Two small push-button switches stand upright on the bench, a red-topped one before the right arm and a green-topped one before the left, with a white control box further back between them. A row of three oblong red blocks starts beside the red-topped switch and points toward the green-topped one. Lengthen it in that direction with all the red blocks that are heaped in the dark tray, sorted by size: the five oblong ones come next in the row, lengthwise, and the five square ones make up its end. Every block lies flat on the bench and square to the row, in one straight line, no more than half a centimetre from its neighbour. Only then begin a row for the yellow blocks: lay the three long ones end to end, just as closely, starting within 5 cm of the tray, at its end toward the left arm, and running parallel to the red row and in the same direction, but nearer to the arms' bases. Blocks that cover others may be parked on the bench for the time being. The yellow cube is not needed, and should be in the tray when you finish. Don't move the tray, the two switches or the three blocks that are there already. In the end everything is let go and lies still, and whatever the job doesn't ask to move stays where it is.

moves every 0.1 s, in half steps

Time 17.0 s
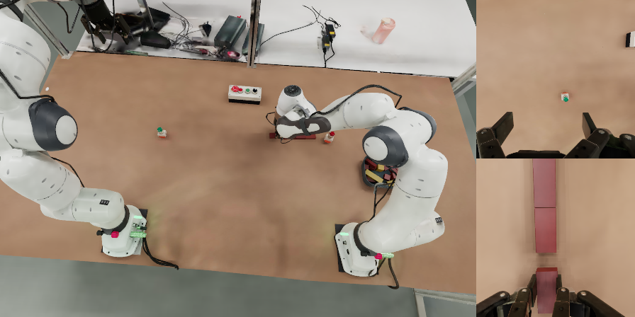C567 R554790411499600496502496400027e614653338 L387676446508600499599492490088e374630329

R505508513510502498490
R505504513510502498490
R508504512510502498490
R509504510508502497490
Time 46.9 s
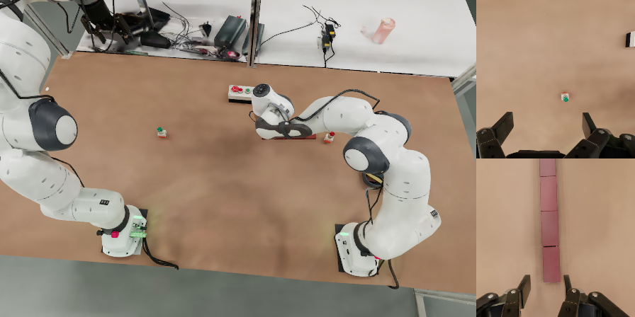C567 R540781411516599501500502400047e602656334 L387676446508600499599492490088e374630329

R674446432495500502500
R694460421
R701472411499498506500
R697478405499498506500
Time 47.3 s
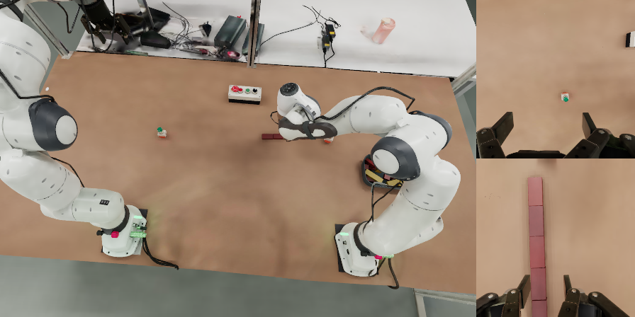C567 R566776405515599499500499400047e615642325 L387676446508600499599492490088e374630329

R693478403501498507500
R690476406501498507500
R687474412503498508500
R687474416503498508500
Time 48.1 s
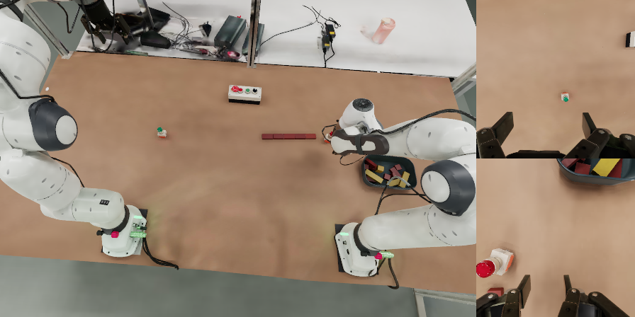C567 R622772383508600498501498400047e632627297 L387676446508600499599492490088e374630329

R677472425506498507500
R676472429506498507500
R673472430506498507500
R672474431506498507500
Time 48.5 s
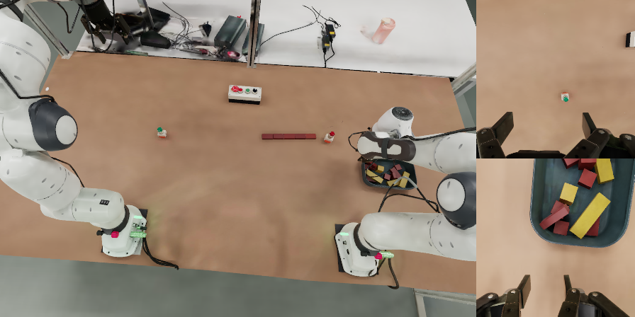C567 R650769373504600498501498400047e637626285 L387676446508600499599492490088e374630329

R672474431504498506500
R674476432502498505500
R675482430
R676490429499496502500
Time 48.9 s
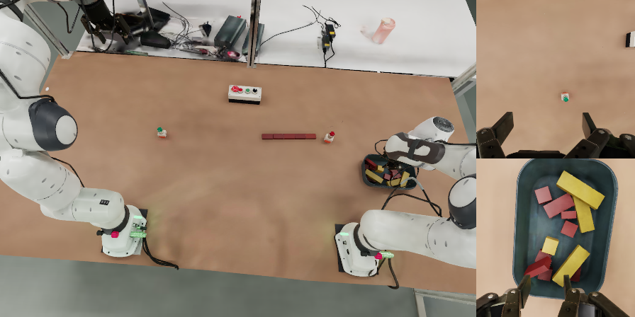C567 R675767363499600501501501400047e641626279 L387676446508600499599492490088e374630329

R657512440
R640532454497496497500
R599562478495496496500
R567590497493496495500
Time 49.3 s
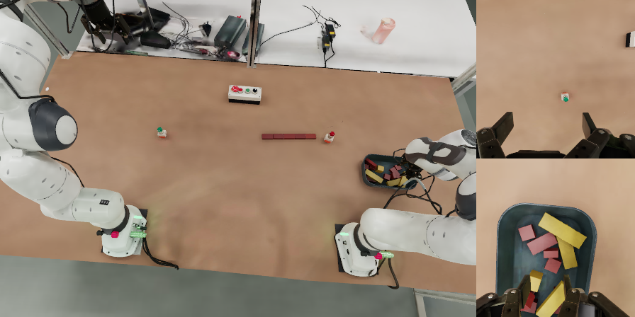C567 R692770356498600503501503400047e645626281 L387676446508600499599492490088e374630329

R541598507492496494500
R528596510492496494500
R523574512492496494500
R523552512493496495500
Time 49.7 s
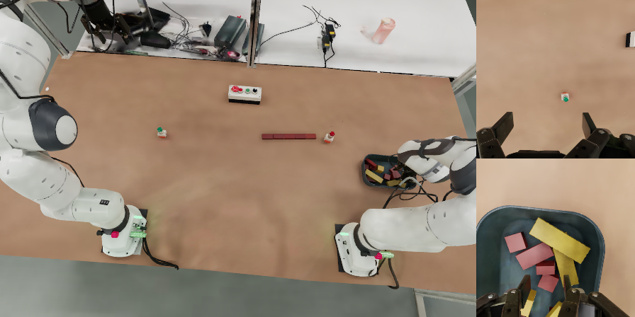C567 R694782355499600501502501400047e648628295 L387676446508600499599492490088e374630329

R516528514495498496500
R508510512
R505504513
R505502513
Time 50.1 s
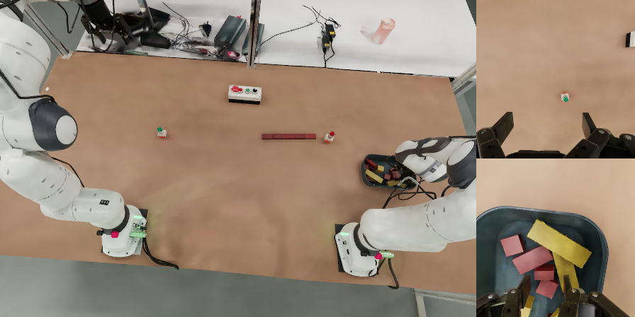C567 R695784355499600500502500400047e648629299 L387676446508600499599492490088e374630329

R506502511
R506502511
R506502511
R506502511
R505502509
R505504504
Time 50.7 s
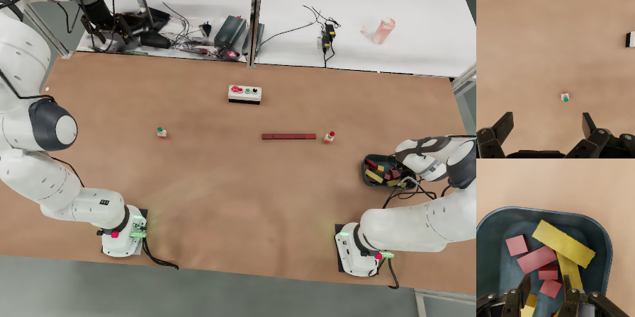C567 R695784356500600501503501400047e648629299 L387676446508600499599492490088e374630329

R504506500
R505506498
R503504497
hold
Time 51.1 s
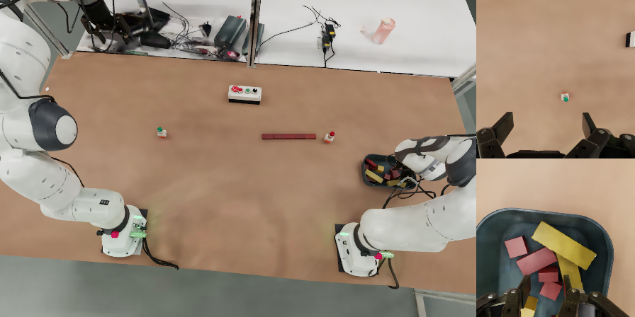C567 R695785356500600500502500400047e649629300 L387676446508600499599492490088e374630329

hold
hold
hold
hold
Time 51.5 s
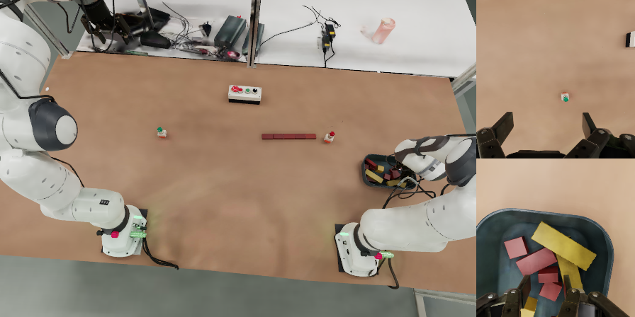C567 R695785356500600499502499400047e649629300 L387676446508600499599492490088e374630329

R504506502
R509512504
R510524502
R508534501
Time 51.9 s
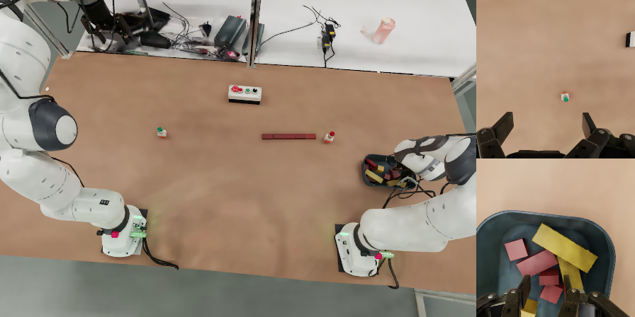C567 R696786356501600500502500400047e649629302 L387676446508600499599492490088e374630329

R506534501
R506530501
R501518498
R497506497
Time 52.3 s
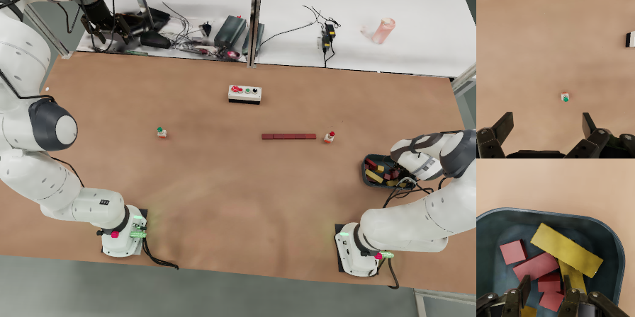C567 R696790357501600498503498400047e649631307 L387676446508600499599492490088e374630329

R497500497
R497496497
R497496497
R497496497
R497496497
R497496497
R497496497
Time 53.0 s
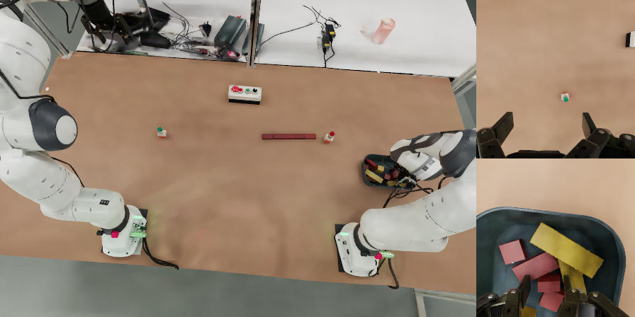C567 R696790357501600499502499400047e649631307 L387676446508600499599492490088e374630329

R497496497
R497496497
R497496497
R496496498
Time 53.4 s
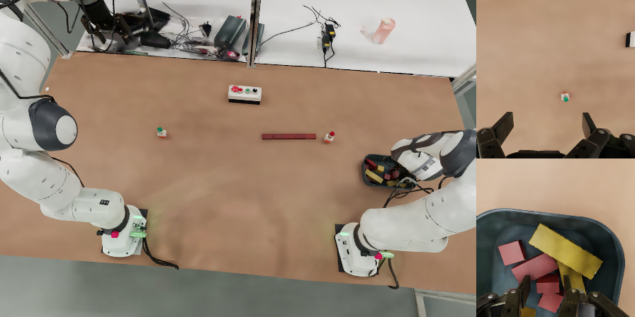C567 R696790356501600499503499400047e650631307 L387676446508600499599492490088e374630329

R495496498
R494496499
R495496498
R496496498
R496496498
R498496499
hold
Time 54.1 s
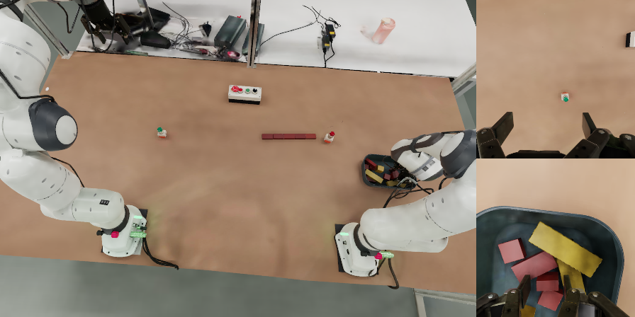C567 R695790356500600500503500400047e649631307 L387676446508600499599492490088e374630329

hold
hold
hold
hold
hold
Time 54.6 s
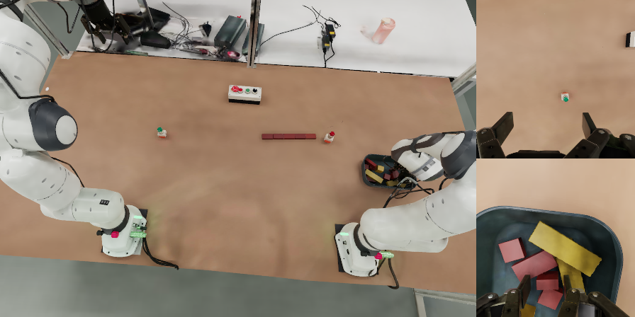C567 R695789356500600500502500400047e649631306 L387676446508600499599492490088e374630329

R500502500500500500460
R500502500500500500460
R500502500500500500460
R500502500500500500469
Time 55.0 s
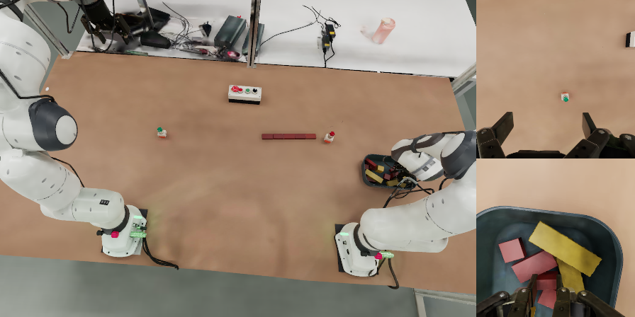C567 R695789356500600500502500400028e649631306 L387676446508600499599492490088e374630329

R500502500500500500472
R500502500500500500472
R500502500500500500472
hold
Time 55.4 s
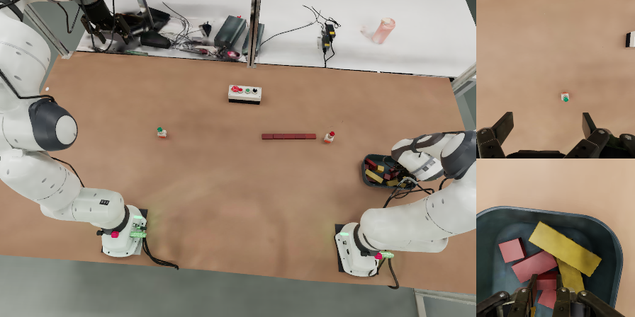C567 R695789356500600500502500400028e649631305 L387676446508600499599492490088e374630329

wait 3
R496486498
R491470496
R491434496
R491398496
R476380500
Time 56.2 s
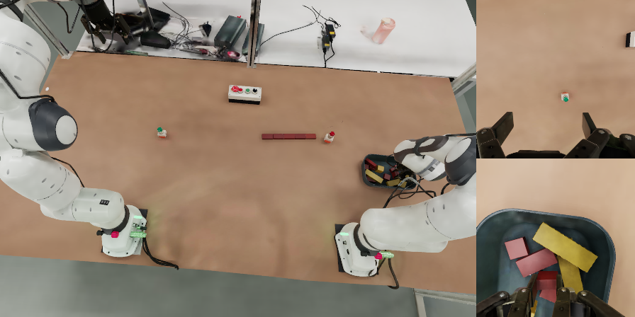C567 R695783357501600499504499400028e648629299 L387676446508600499599492490088e374630329

R462376507502500501490
R424402524502500496490
R394434538501498492490
R357468551500496485490
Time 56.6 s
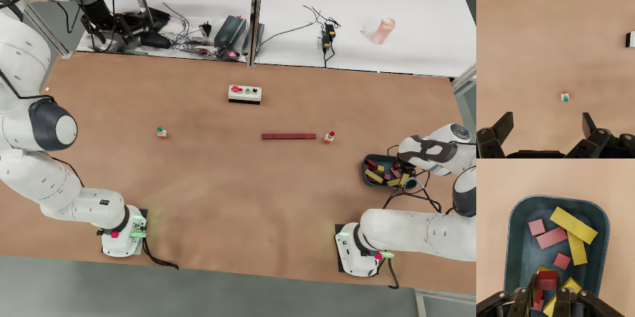C567 R685769362502600502504502400028e643626282 L387676446508600499599492490088e374630329

R336492559497494481490
R328506558498494479490
R330510559502494477490
R333512551504492476490
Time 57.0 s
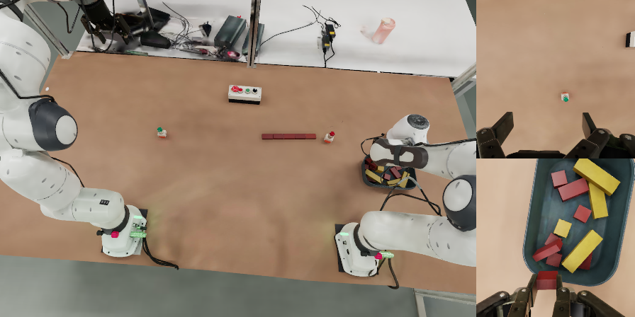C567 R658769370510599502509501400028e638626282 L387676446508600499599492490088e374630329

R334516545504492476490
R332520535503492473490
R330524530503492473490
R326526524501492472490
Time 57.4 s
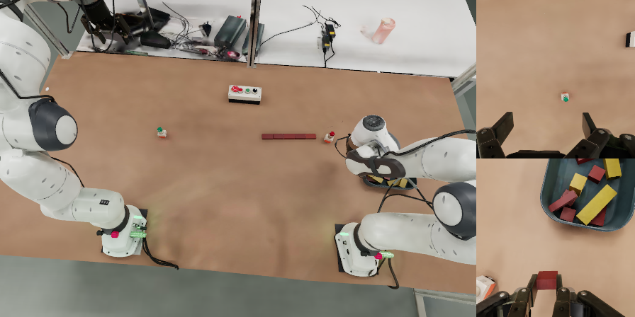C567 R632770373522597507514504401028e632626285 L387676446508600499599492490088e374630329

R325526521499492471490
R323524521499492471490
R321526520502492470490
R317526520502492470490
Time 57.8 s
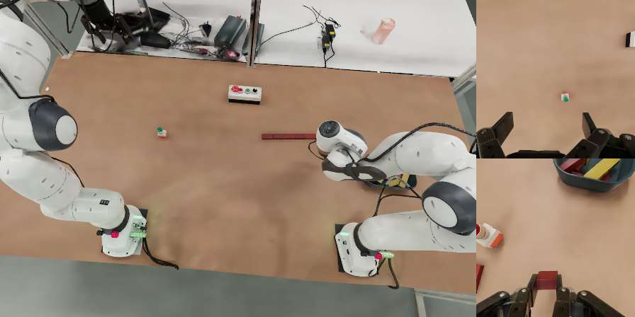C567 R605772372533594509520503402028e626627292 L387676446508600499599492490088e374630329

R315528519502492470490
R312530520503492473490
R309532521503494473490
R309536521505496474490
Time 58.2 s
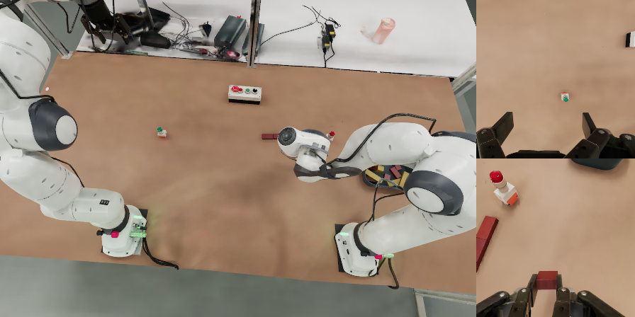C567 R578773369543589512526501403028e617632305 L387676446508600499599492490088e374630329

R309540523505496474490
R314548525506496476490
R319554525507498479490
R348564527508500482490
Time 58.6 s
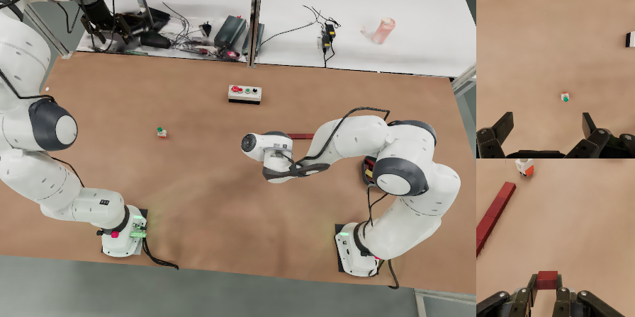C567 R551776368550586514530498405028e603642318 L387676446508600499599492490088e374630329

R376568529507502484490
R415574535508502486490e400602539
R441576540509504489490e413590525
R469564541511504490490
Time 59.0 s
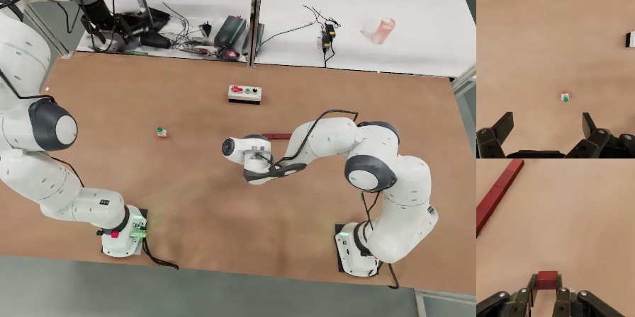C567 R538785368552584514531497405028e592653324 L387676446508600499599492490088e374630329

R482550531510504491490
R495530522510504493490
R503516519510504493490
R505510518510504493490e475512487
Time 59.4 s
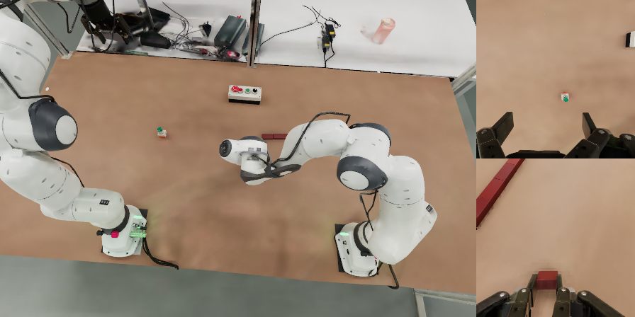C567 R536788369553583514531496405028e589657325 L387676446508600499599492490088e374630329

R504510517510504493490e476512485
R502510516509504495490
R499508513508502497490
R497506512508502497490
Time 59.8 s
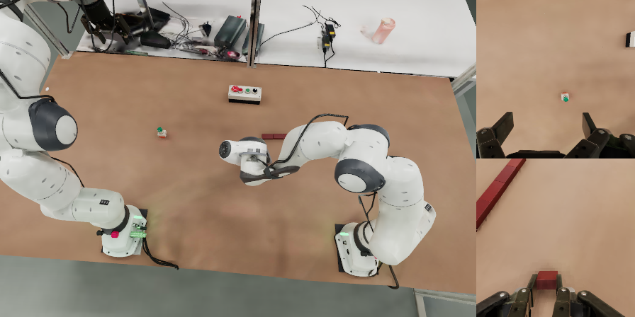C567 R537789370555582515531497405028e587657323 L387676446508600499599492490088e374630329

R499506513507504499490
R499506513505504498490
R497506507
R497506503
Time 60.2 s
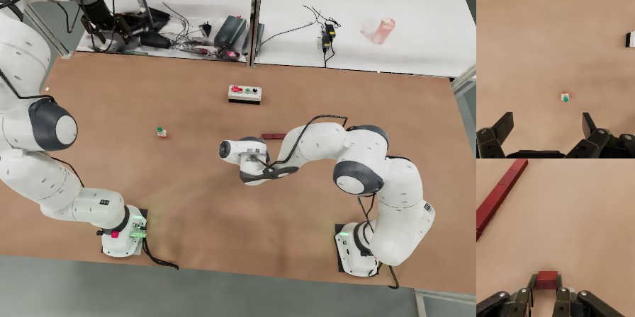C567 R537789371555582517530500405028e586657323 L387676446508600499599492490088e374630329

R498508499
R498508499
R500508500
R500506500
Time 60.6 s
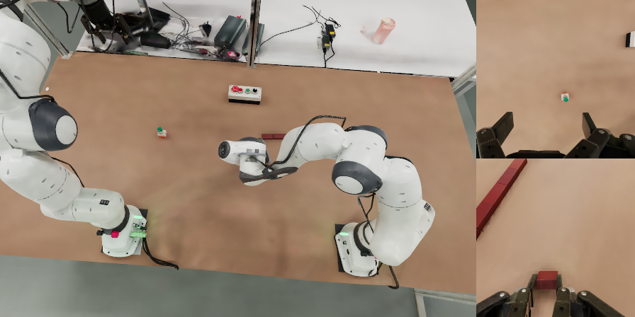C567 R537790371555582517529500404028e586658323 L387676446508600499599492490088e374630329

hold
hold
hold
hold
R503500499500500500514
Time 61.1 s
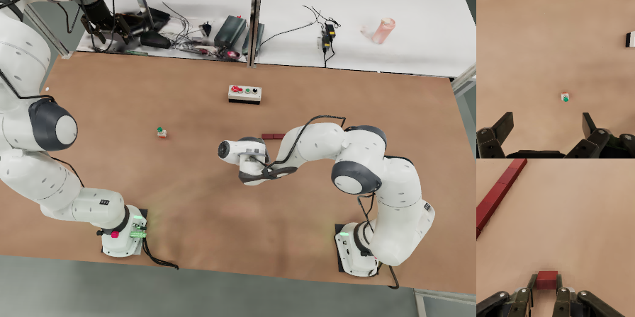C567 R537790372555582517529500404028e586658323 L387676446508600499599492490088e374630329

R503500499500500500508
R503500499500500500508
hold
hold
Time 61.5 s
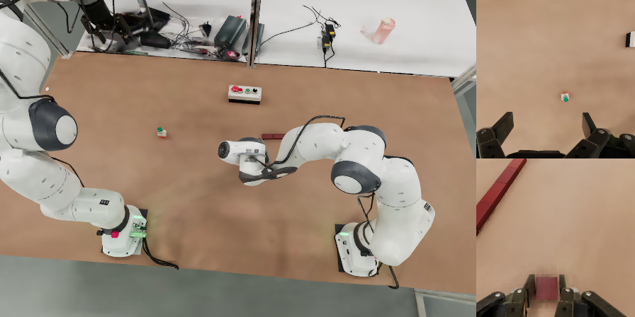C567 R537790371556582516529499404035e586659323 L387676446508600499599492490088e374630329

R500496500
R500494500
R500494500
R500494500
R500494500
R500494500
R500494500
R492494499
R485492495
R474490491
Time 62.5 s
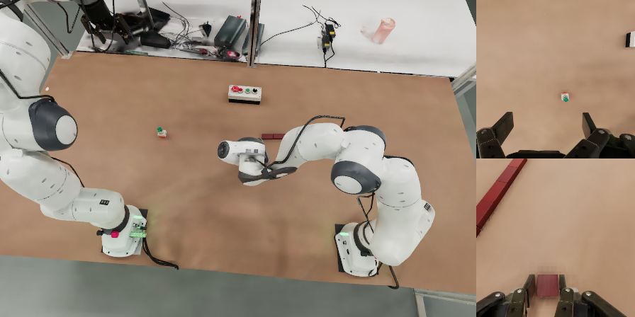C567 R535790371555582517529500404035e585659323 L387676446508600499599492490088e374630329

R468490488e476510481
R470492489e473510477
R474496491
R480486491
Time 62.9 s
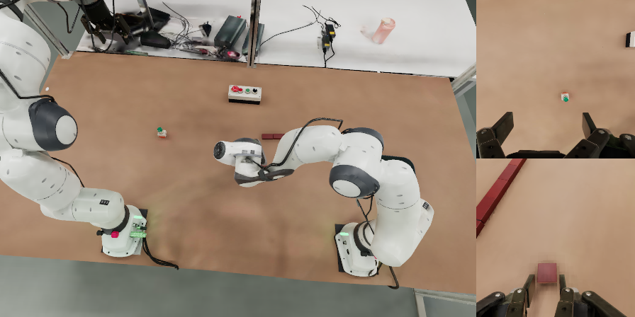C567 R531788369554582517528501404035e584659321 L387676446508600499599492490088e374630329

R485476489
R479456489497496497508
R471436487496496498508e490482463
R499432493496492500508e510460458
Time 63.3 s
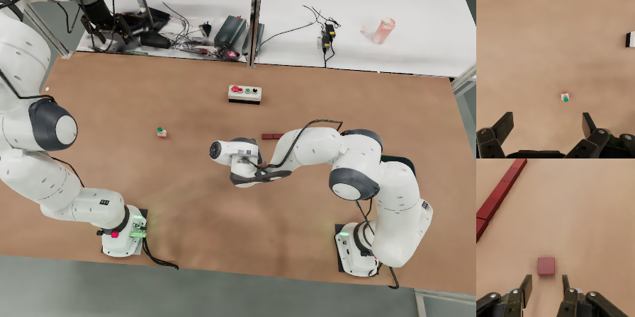C567 R528783368554582516528500404043e583657319 L387676446508600499599492490088e374630329

R530432500496490500500
R594446509495486502500
R651460509491486505500
R692476510489482510500
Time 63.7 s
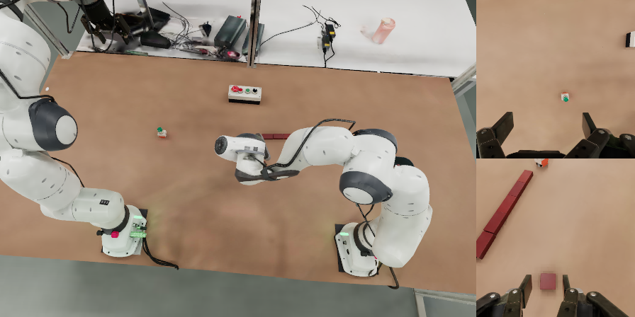C567 R536776370553583517532498405044e589650315 L387676446508600499599492490088e374630329

R714484509489480515500
R722486506488476517500
R721486503489472519500
R715486503489470519500
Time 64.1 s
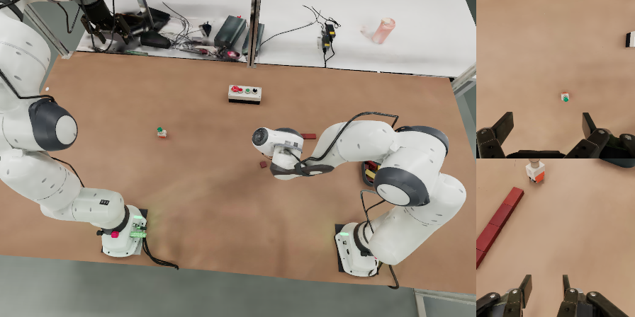C567 R566775374546588514539494408044e607637309 L387676446508600499599492490088e374630329

R709484502491468520500
R704484502491466520500
R699484504491466520500
R695484503491466520500
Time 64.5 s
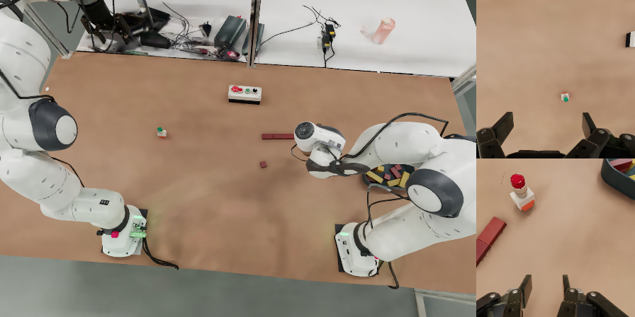C567 R597775376536592512551492414044e623629301 L387676446508600499599492490088e374630329

R691484503490466522500
R688484500492466523500
R685484496492466523500
R682484484493466521500
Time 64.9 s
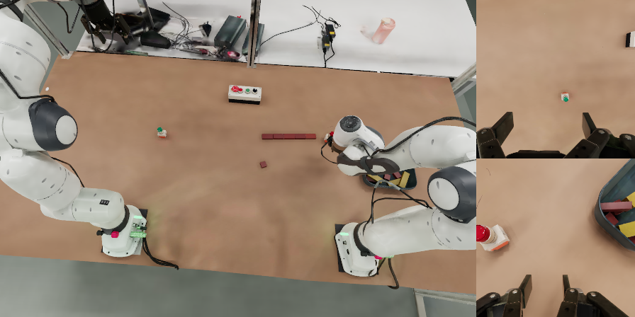C567 R627774378526596510563491423044e634627294 L387676446508600499599492490088e374630329

R675486474493466521500
R667486458492470523500
R662486449492470523500
R655486435494472524500
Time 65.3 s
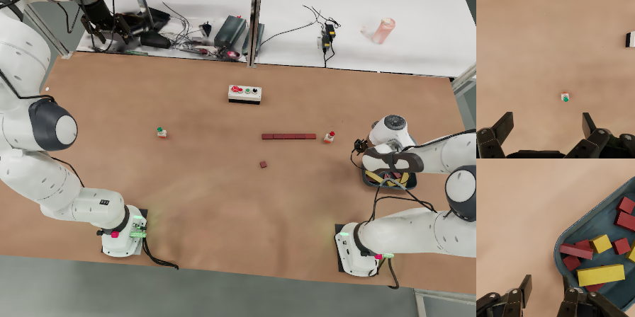C567 R657774373517598505573491433044e643626288 L387676446508600499599492490088e374630329

R650486426496474524500
R645486417497476523500
R642488411496476520500
R637494412496478518500e532506446
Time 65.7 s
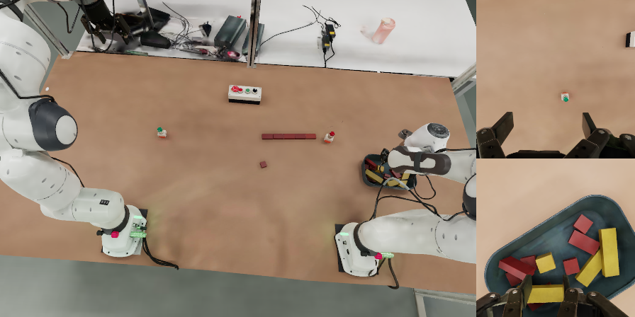C567 R682774361508600501581495441044e650627281 L387676446508600499599492490088e374630329

R636498418496480518500
R618508436498484514500
R605520450498486510500
R581538470497490503500
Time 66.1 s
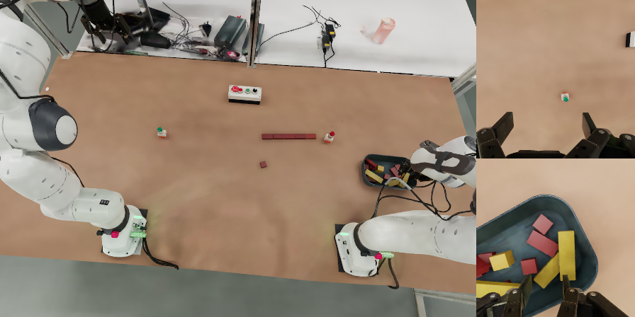C567 R699775350498600503584503446044e653628279 L387676446508600499599492490088e374630329

R566552485495492498500
R551550498493492490500
R546544500491492485500
R536526498489492484500
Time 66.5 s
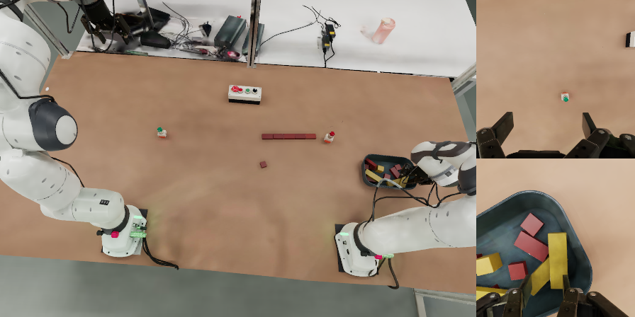C567 R702781348495600502584505447044e651628292 L387676446508600499599492490088e374630329

R525510498493494486500
R521500503498494490500
R517494505501496492500
R518494504502498495500
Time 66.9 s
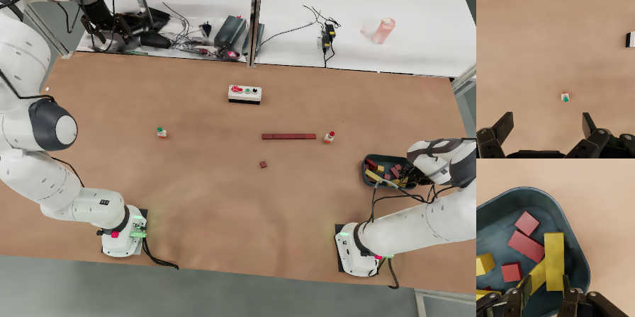C567 R702782348497600499585502448044e649628297 L387676446508600499599492490088e374630329

R518494504502498495500
R517494505502498495500
R516494507502498495500
R513494506502496495500
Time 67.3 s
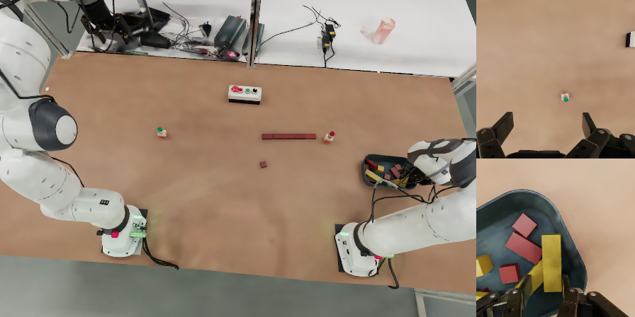C567 R704782348499600499585501448044e649628297 L387676446508600499599492490088e374630329

R509496504
R505498502
hold
hold
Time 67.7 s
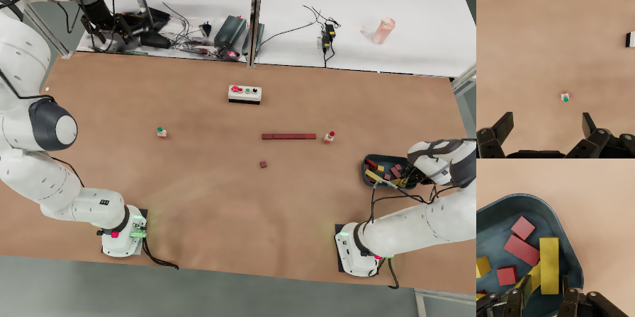C567 R705782348500600500586500449044e649628297 L387676446508600499599492490088e374630329

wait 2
R502504501
R505508502
R508512501
R509518500
R512524497
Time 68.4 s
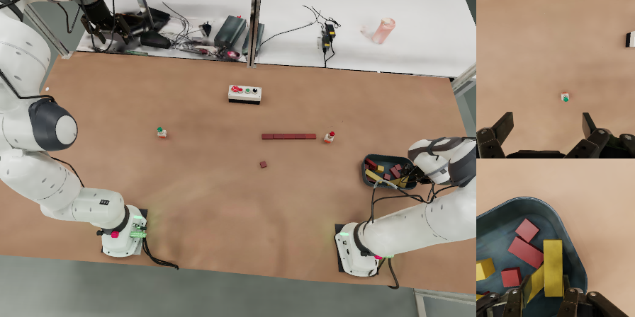C567 R704782350498600503586503449044e648628298 L387676446508600499599492490088e374630329

R515526491493500497500
R516530489493500497500
R516532489493500497500
R516528489495500498500
